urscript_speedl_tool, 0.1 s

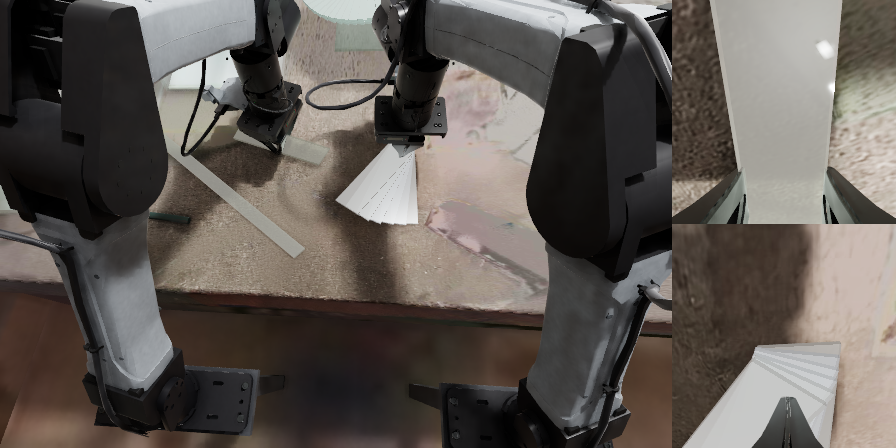R 96 491 341, 0 100 1, 100 0 -5, 0. L -110 503 372, 1 100 2, 37 -2 93, 38. Camera 525, -2 92 39, 100 3 0

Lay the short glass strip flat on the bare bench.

speedl(in_tool([0.000, 0.000, 0.000, 0.00, 0.00, 0.00]), a=5) # right
rq_move(255) # right
speedl(in_tool([0.000, 0.000, 0.000, 0.01, 0.03, 0.00]), a=5) # left
rq_move(255) # left
